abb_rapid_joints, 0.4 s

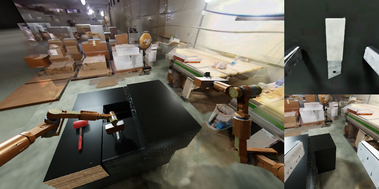R joints 133 -74 -73 -113 13 77 8, 737 -410 557, 97 1 -26, 1 -100 0, 56. L joints 22 76 7 -58 -79 55 -81, 618 237 19, 0 0 -100, 36 -93 0, 70. Base. Camera 116 0 883, 79 0 -61, 0 -100 0
T_ROB_R: MoveAbsJ [133.2,-73.7,-73.5,-112.5,13.5,77.4,7.9], vmax, fine, tool0;
T_ROB_R: g_MoveTo 56.2;
T_ROB_L: MoveAbsJ [22.4,76.2,6.6,-57.9,-78.9,54.9,-81.1], vmax, fine, tool0;
T_ROB_L: g_MoveTo 70.1;
Set_base [0.0,0.0,0.0];

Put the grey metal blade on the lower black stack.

T_ROB_R: g_MoveTo 55.6;
T_ROB_L: MoveAbsJ [21.1,74.6,6.0,-61.3,-78.4,56.4,-82.8], vmax, fine, tool0;
T_ROB_L: g_MoveTo 70.2;
